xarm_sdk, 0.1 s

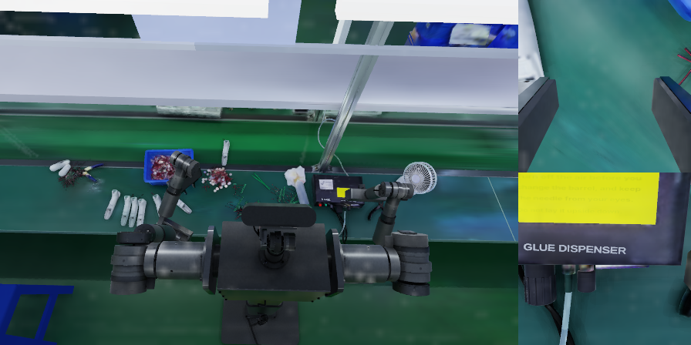R 376 -418 113, 30 0 -95, -2 -100 -1, 80. L 419 366 86, 4 3 -100, 73 -69 1, 43. Camera -174 49 1324, 49 -1 -87, 1 -100 2
right.set_servo_cartesian([375.6, -418.0, 113.1, -179.3, -17.7, -1.6])
right.set_gripper_position(850)
left.set_servo_cartesian([419.3, 365.7, 85.6, 179.5, -2.5, 46.7])
left.set_gripper_position(457)

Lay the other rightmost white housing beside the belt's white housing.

right.set_servo_cartesian([377.2, -415.0, 113.0, -179.3, -17.7, -1.6])
left.set_servo_cartesian([390.8, 405.2, 86.4, 179.8, -2.1, 53.0])
left.set_gripper_position(452)
